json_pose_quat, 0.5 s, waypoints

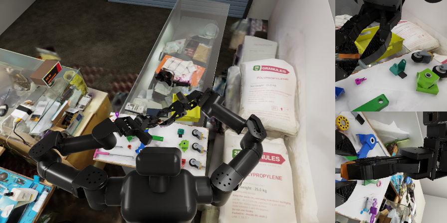R 406 1 129, -33 84 -44, 92 39 6, 44. L 402 14 131, 47 -65 -60, -46 40 -79, 8. Camera -159 -7 1091, 55 -3 -84, -2 -100 3
{"right": {"position": [0.406, 0.001, 0.129], "rotation": [0.429, -0.455, -0.715, -0.312], "gripper": 0.044}, "left": {"position": [0.402, 0.014, 0.131], "rotation": [0.110, -0.333, 0.831, -0.433], "gripper": 0.008}}

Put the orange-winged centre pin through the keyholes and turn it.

{"right": {"position": [0.410, -0.006, 0.132], "rotation": [0.428, -0.458, -0.712, -0.316], "gripper": 0.045}, "left": {"position": [0.397, 0.025, 0.126], "rotation": [0.114, -0.323, 0.839, -0.423], "gripper": 0.000}}
